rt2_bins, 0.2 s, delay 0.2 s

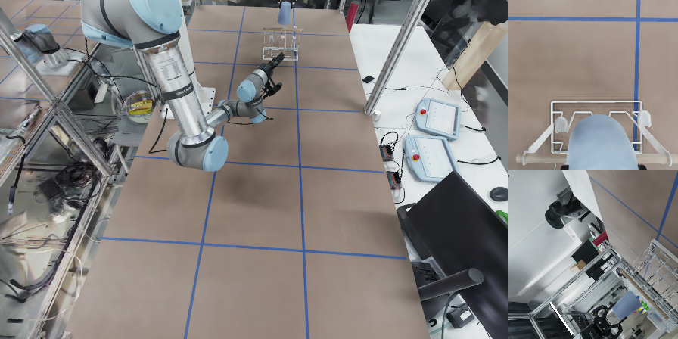R 460 7 291, 41 91 -8, -62 21 -76, 88. L 512 554 285, -3 -2 -100, 100 1 -3, 61. Camera 416 -1134 1018, -3 57 -82, 100 6 0

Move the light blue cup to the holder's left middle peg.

0 128 128 128 128 128 128 0 128 128 128 128 128 128 194
